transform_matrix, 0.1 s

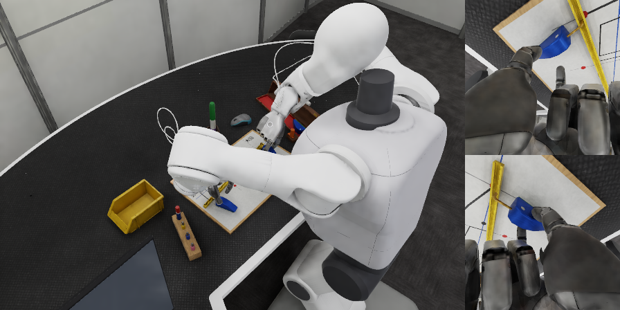R 394 -128 51, 13 -3 -99, -16 -99 0, 24, tips -51 -80 195, -48 -113 195, -28 -79 95, -8 -80 88, 11 -87 81. L 358 178 68, -5 -1 -100, 31 -95 -1, 37, tips -51 76 191, -50 123 192, -26 85 90, -5 87 85, 13 92 75. Camera -201 729 1111, 47 -50 -73, -73 -68 0
right matrix: 0.978 -0.162 0.133 0.394 -0.160 -0.987 -0.025 -0.128 0.135 0.004 -0.991 0.051; gripper: 0.024; thumb: -0.051 -0.080 0.195; index: -0.048 -0.113 0.195; middle: -0.028 -0.079 0.095; ring: -0.008 -0.080 0.088; little: 0.011 -0.087 0.081
left matrix: 0.950 0.308 -0.047 0.358 0.308 -0.951 -0.006 0.178 -0.047 -0.009 -0.999 0.068; gripper: 0.037; thumb: -0.051 0.076 0.191; index: -0.050 0.123 0.192; middle: -0.026 0.085 0.090; ring: -0.005 0.087 0.085; little: 0.013 0.092 0.075

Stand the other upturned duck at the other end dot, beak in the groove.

right matrix: 0.986 -0.095 0.134 0.398 -0.093 -0.995 -0.017 -0.132 0.135 0.004 -0.991 0.050; gripper: 0.011
left matrix: 0.951 0.306 -0.045 0.359 0.306 -0.952 -0.007 0.176 -0.045 -0.007 -0.999 0.069; gripper: 0.040; thumb: -0.050 0.077 0.191
